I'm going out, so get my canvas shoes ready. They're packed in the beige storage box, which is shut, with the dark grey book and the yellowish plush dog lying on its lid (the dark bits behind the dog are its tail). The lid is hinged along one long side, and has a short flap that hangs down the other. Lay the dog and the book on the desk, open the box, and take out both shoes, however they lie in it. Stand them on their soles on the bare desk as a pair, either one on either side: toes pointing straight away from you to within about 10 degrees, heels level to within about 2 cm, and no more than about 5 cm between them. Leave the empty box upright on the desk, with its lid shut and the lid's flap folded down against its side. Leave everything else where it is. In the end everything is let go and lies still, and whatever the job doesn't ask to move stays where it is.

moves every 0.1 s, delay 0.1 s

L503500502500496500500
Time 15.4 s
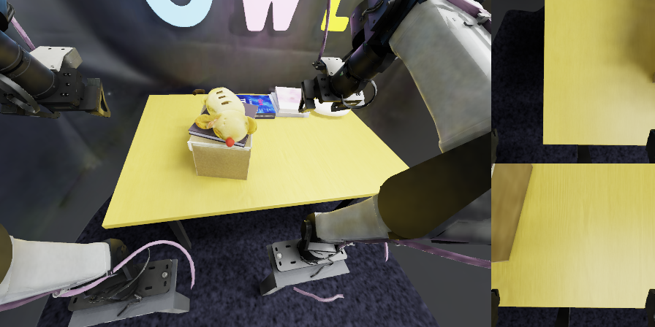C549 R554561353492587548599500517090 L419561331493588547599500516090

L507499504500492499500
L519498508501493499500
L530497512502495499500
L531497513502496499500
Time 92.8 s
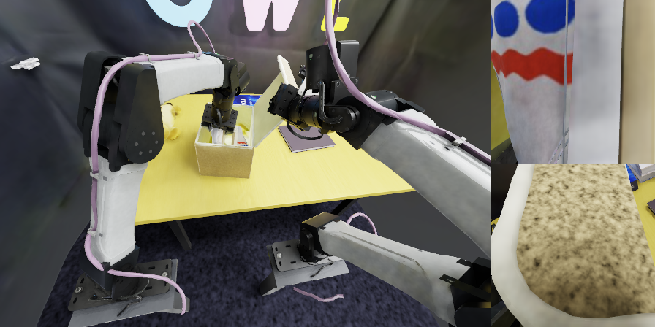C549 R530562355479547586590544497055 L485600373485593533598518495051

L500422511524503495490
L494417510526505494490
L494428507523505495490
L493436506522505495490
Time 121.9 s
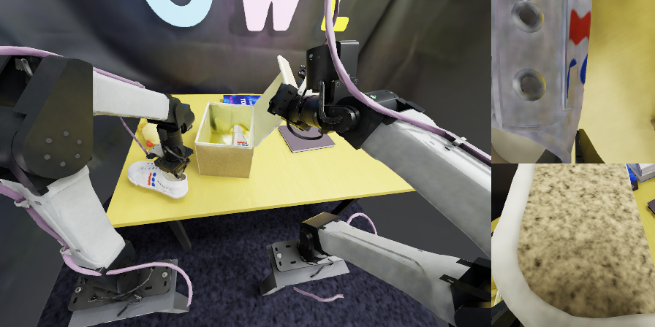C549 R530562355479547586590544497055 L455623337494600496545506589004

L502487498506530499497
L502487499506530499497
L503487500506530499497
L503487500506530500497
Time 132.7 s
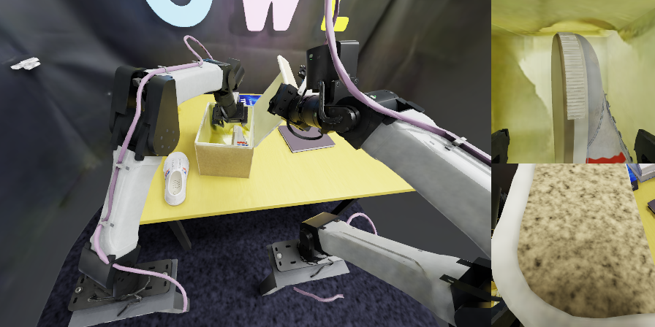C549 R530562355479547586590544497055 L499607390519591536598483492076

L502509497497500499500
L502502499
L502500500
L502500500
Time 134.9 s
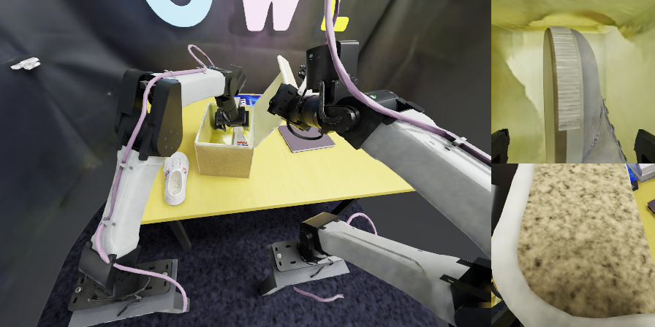C549 R530562355479547586590544497055 L501612390521591535598480494076

L508524497500500501500
L506519499
L504515501
L502515500500500501500
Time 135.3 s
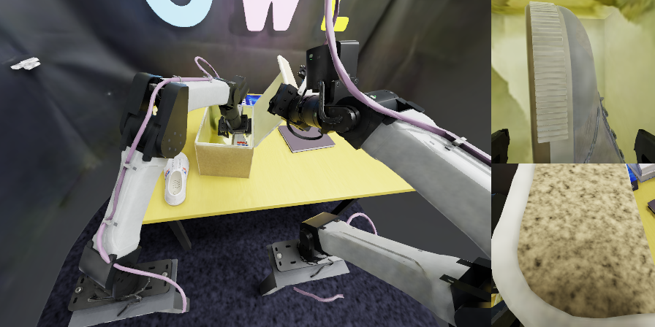C549 R530562355479547586590544497055 L504618389521592534598480493076

L501516498
L501516497
L501515497
L502515497
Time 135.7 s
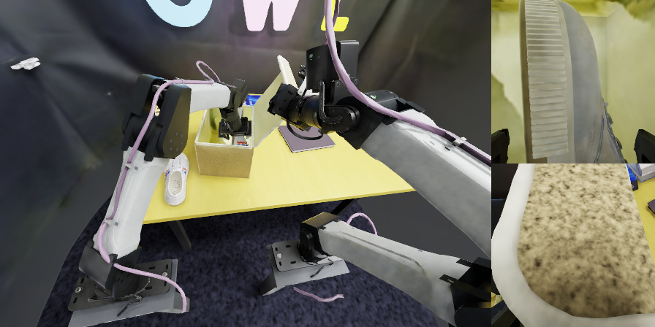C549 R530562355479547586590544497055 L504621389521592533598480493076

L501514498
L500512498
L500509498
L499508498
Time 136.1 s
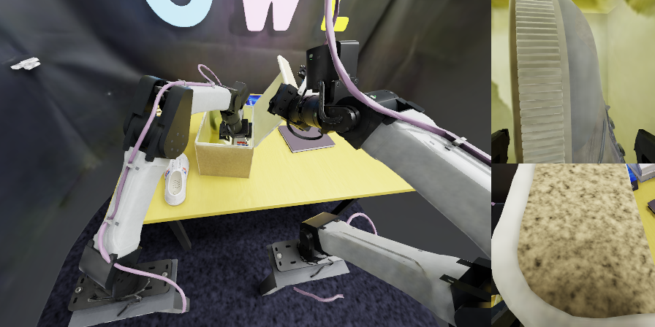C549 R530562355479547586590544497055 L505623389521592533598480493076

L499507497
L499507497
L499508497
L499507497
L499507497
L499507497
L499507497
L499507497
L499506497
L499503499
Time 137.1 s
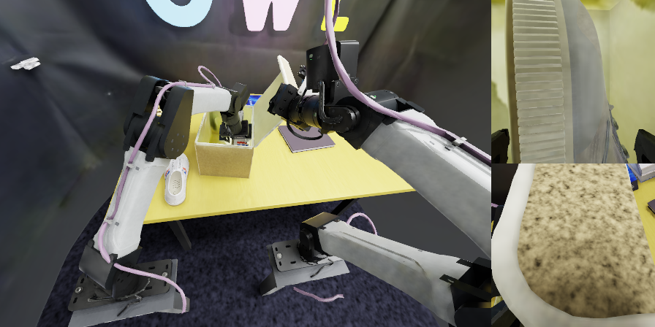C549 R530562355479547586590544497055 L505624389521592533598480493076

hold
hold
hold
hold
L499500501500500501460
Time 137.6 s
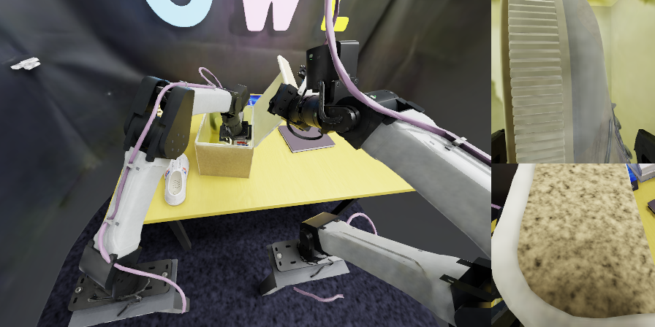C549 R530562355479547586590544497055 L505625388520592533598481493076

L499500500500500500460
L497500500500500501460
L497501500499500501460
L497501500499500501460
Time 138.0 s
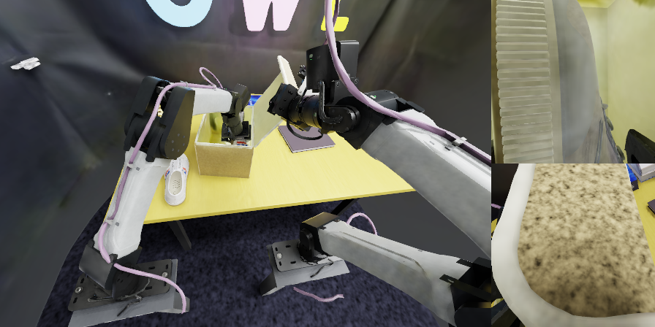C549 R530562355479547586590544497055 L506625388521592533598480493065

L493498496498501502490
L490496493496501503490
L487484494495501503490
L484472495495501502490
L485457497497501500490
L486444502500501497490
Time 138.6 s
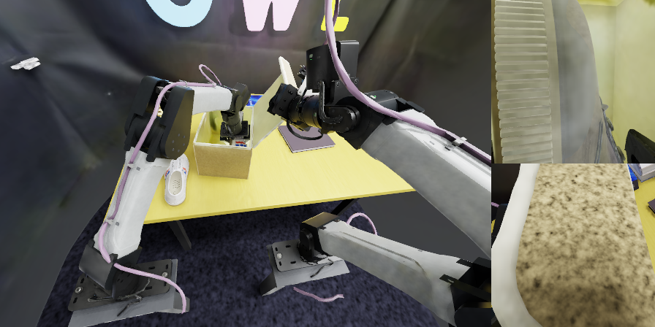C549 R530562355479547586590544498055 L504623387518594530598483494065

L487433503502501494490
L490423503504502491490
L493413505508502487490
L496425503508502489490
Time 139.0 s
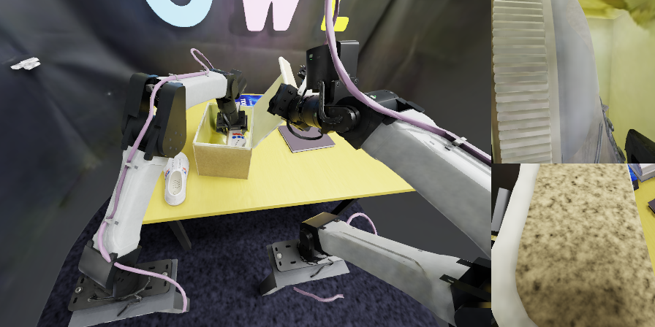C549 R530562355479547586590544498055 L501613388520594528598480496065

L498417504511502486490
L498408504512501482490
L498419503511501484490
L496410502513500481490
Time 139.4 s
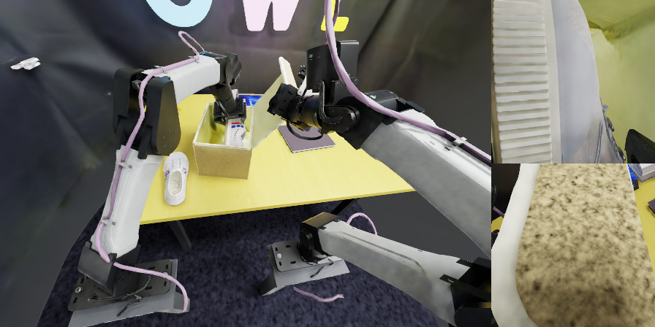C549 R530562355479547586590544498055 L500601390528591531596472495065

L497424501512500485490
L493416500512500481490
L495428500511500484490
L490418499512500480490
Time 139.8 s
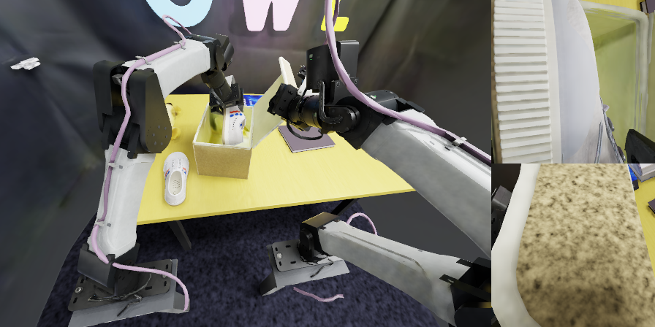C549 R530562355479547586590544498055 L498590390537586535592462495065

L492427499512500484490
L490426498511500483490
L488427497511500482490
L492435497510501484490
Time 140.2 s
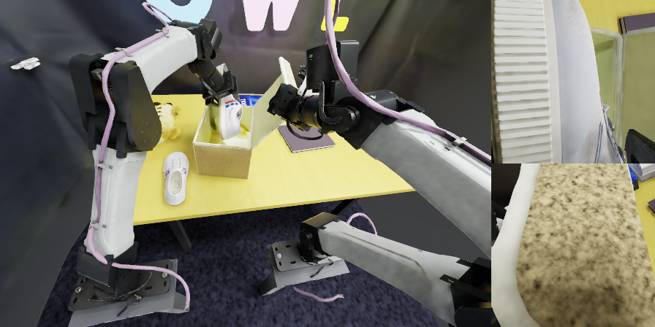C549 R530562355479547586590544498055 L495582391545581537588453497065

L495442496510501488490
L500448495510502491490
L503452495510503492490
L503452495510503492490
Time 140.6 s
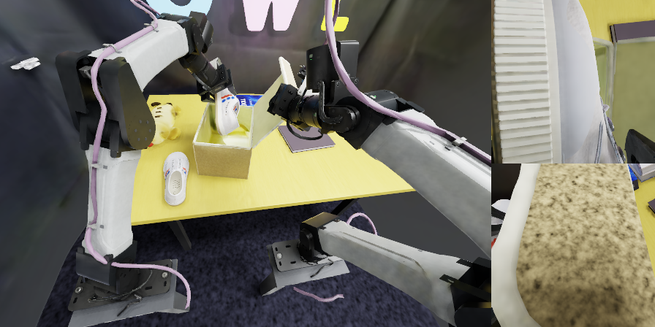C549 R530562355479547586590544498055 L492578391548579538585448499065

L503453495510503493490
L502452495510502493490
L502453496510502493490
L502452496510502493490
L502452496510502493490
L502452496510502493490
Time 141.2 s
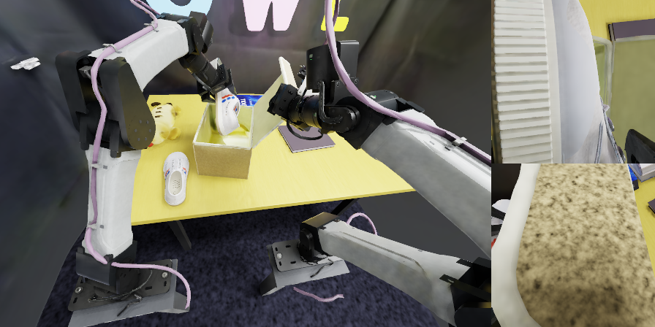C549 R530562355479547586590544498055 L493578391549578538585447498065

L502454496510502493490
L502455496510502493490
L502455496510502493490
L502455496510502493490
L502455496510502493490
L502455496510502493490
L501457497510502494490
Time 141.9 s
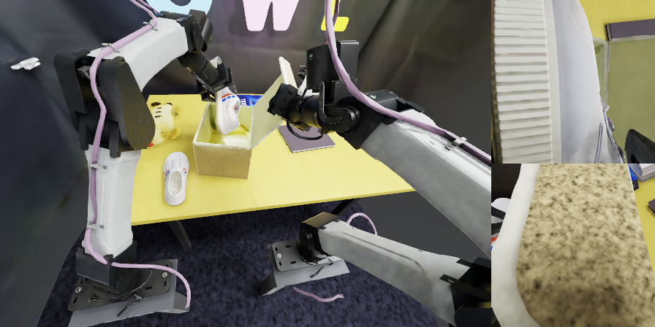C549 R530562355479547586590544497055 L493576391550577538584446498065

L500465499509501496490
L499478502506501497490
L499491504503500499490
L499498504
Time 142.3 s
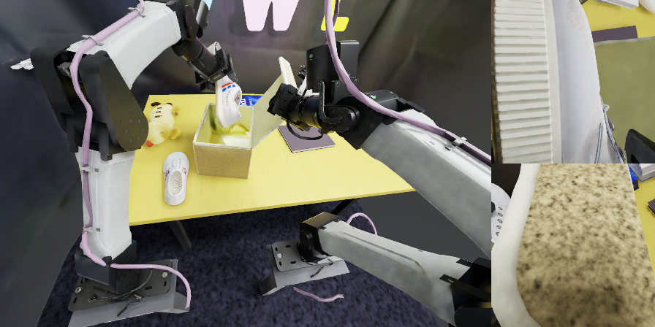C549 R530562355479547586590544497055 L494566389554572543582443493065

L498500504
L498501504
L498501504
L495502495498503498490
L491503487495507496490
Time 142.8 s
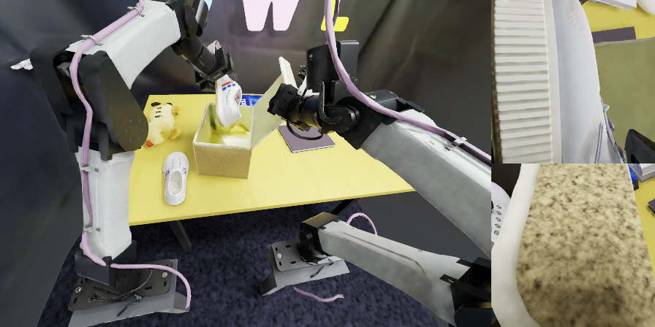C549 R530562355479547586590544498055 L494566389555572543582443492065

L479505480492508495490
L468507474490507495490
L464507471490507495490
R503496503503503497500 L462504473491507495490
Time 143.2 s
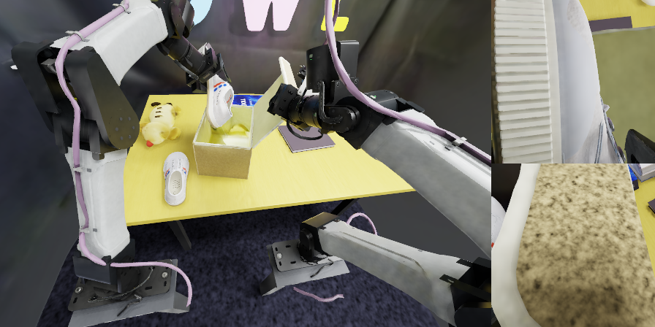C549 R530562355479547586590544497055 L486566386560571536578438494065

R506492506507506495500 L464503475493507494490
R510488509510509493500 L465504477493507493490
R502490508511507489500 L464508477494507493490
R496494506512506486500 L464511478495507493490
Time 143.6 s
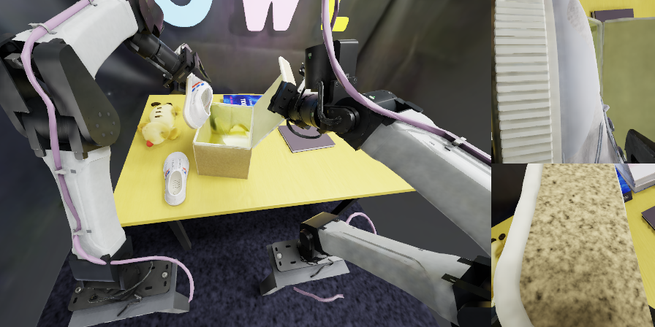C549 R531560356485543589591542496055 L472566381564570532575434496065

R492497505511504485500 L468513478496507494490
R490500504509503484500 L471518477497507494490
R489502504507503483500 L474521475498507493490
R487504503506502482500 L475524473498507493490
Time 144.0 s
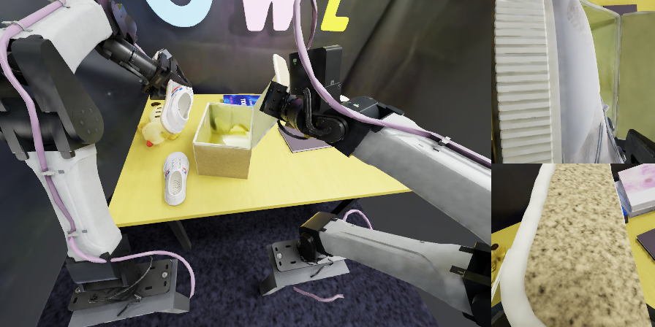C549 R526558357490534593595530499055 L458570377567568530572431496064

R486504503505501481500 L476525474499506493490
R486504503504501480500 L478526474500506493490
R485502502504500481500 L480527473500505492490
R490500502504500485500 L488519479501505493490
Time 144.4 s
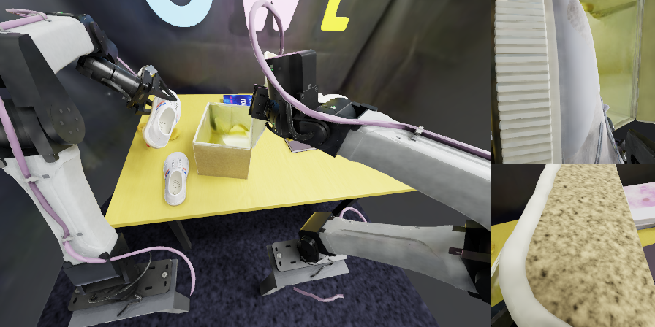C549 R520558357494531595599514501055 L448579370570566528569428496064

R489498502504500485500 L487519480501505493490
R487497502504500484500 L486520479502505492490
R482497502505499483500 L482525475501504491490
R487496502504500487500 L487521478499503492490
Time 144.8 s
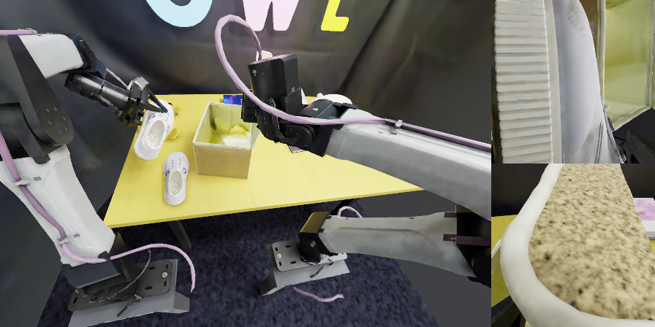C549 R515559358497528596600499503055 L441586365572563528567426493064

R488494502505500487500 L487520478499503492490
R487493502505500486500 L488522478499504491490
R482494502505499484500 L485529474498504490490
R486494502504499487500 L489526477496503490490
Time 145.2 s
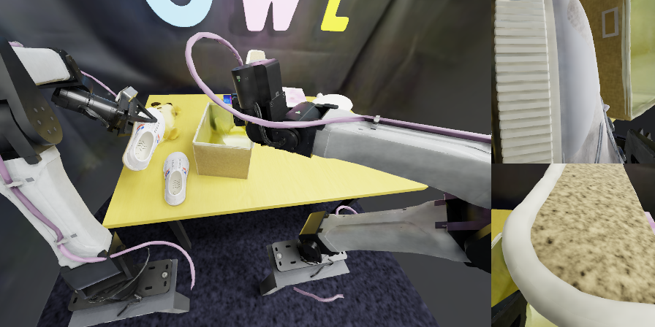C549 R510560358498526597599485506055 L433591361573562530567426489064

R487493502505499487500 L489531478494502488490
R487493502505499486500 L489534478493502487490
R483495501506499485500 L485538475492501486490
R486496501504499488500 L489532477491500487490
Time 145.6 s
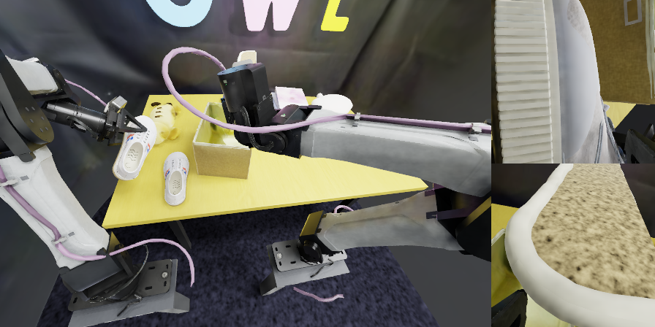C549 R505560358498522597596472508055 L425598357573560532566426487064

R485498502505499486500 L492533479492500487490
R484499502505498483500 L495535480492500487490
R483501502505498483500 L497536481492500487490
R480507501504497480500 L501540482490499487490
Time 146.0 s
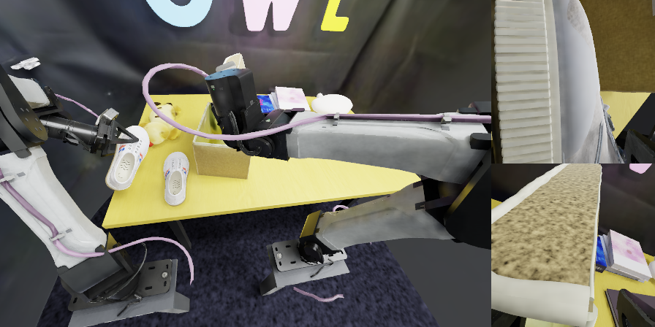C549 R500561358498519598591459510055 L418606354574558533564424488064

R478510501505497477500 L507541483490500487490
R477516501504496474500 L512536485490501487490
R478521501503495472500 L514531485490501487490
R480525500502495471500 L514521485491500488490
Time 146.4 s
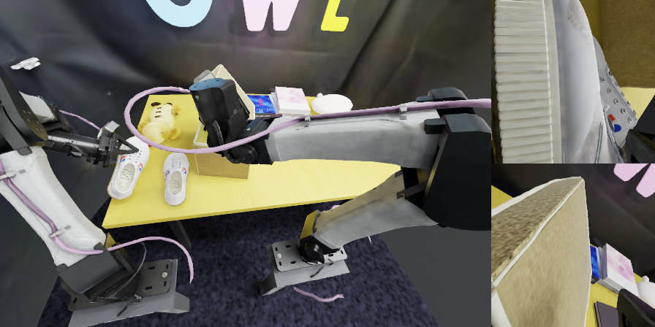C549 R491565359495516599579440514055 L416616353576557532562422490064

R482527500501495471500 L513513486491500489490
R484529500499495471500 L513509486491499489490
R485530500498495471500 L513507486491499489490
R488531499497495472500 L513507486491499488490
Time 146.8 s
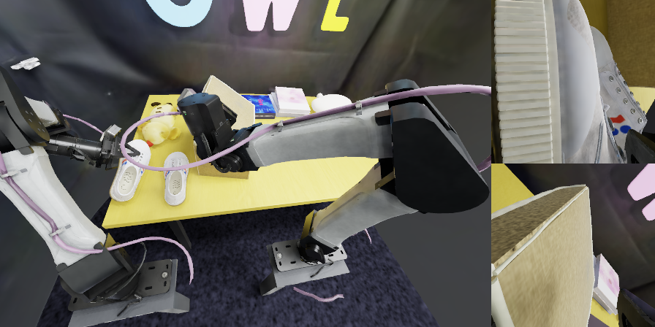C549 R485572359493518598559421518055 L416619353576557532562423489064

R488531499496495472500 L514507485491499488490
R491528500496497475500 L514506485491499488490
R493527500495498477500 L514506485491499488490
R495520493496500482500 L513505486491499488490
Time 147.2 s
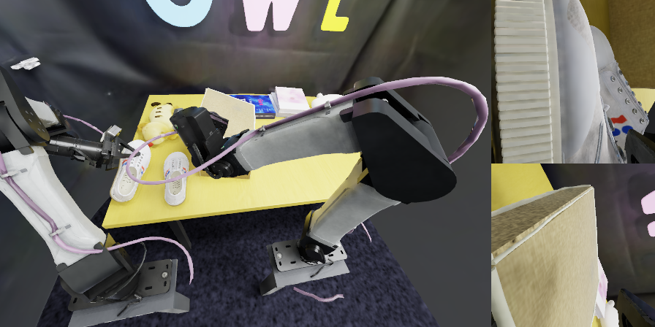C549 R482582359493523597536410524055 L416619353576557532562423489064

R497513485497501487500 L513505486491499488490
R499507476499502492500 L513505486491499488490
R500504470500502496500 L513505486491499488490
R503504468498502499500 L513505486491499488490
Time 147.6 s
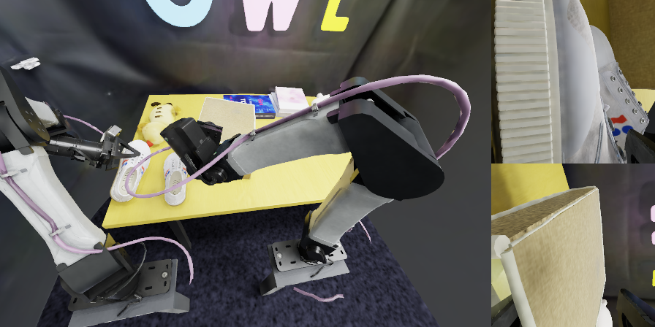C549 R479587354494528596523407528055 L416619353576557532562423489064

R506506467496502501500 L513505486491500489490
R523499476493505505500 L512503488491500490490
R539492486492507509500 L509499491494500493490
R546488493492509510500 L507496494495500495490
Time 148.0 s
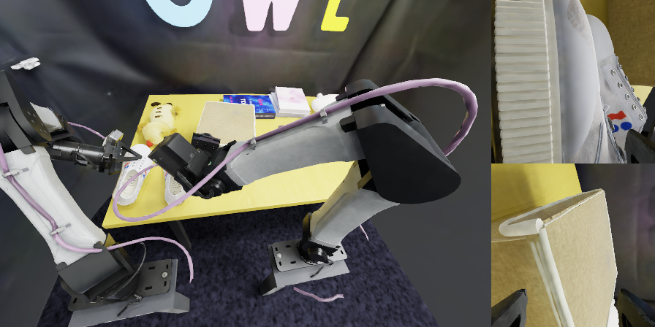C549 R480589344492532594525409533055 L418622351579553530558419493064

R550492494490508511500 L506495494496500495490
R551503494488507508500 L506496494496500496490
R550509493487506506500 L506496494496500496490
R549506493487506507500 L505496494496500496490
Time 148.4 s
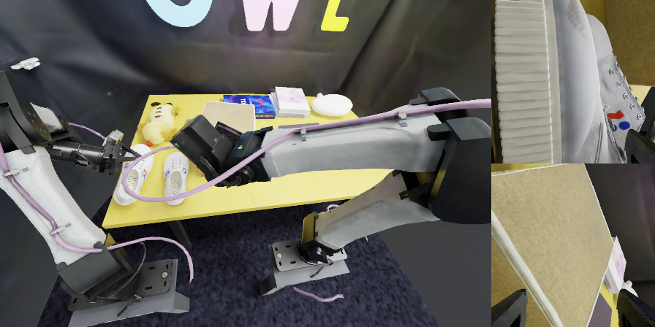C549 R493581344494537593543417536055 L418622351579553530557418493064

R548503493487505509500 L505496494496500496490
R546503493487505508500 L506496494496500496490
R546503492487505509500 L506496494496500496490
R545505492486504509500 L505496494495500496490
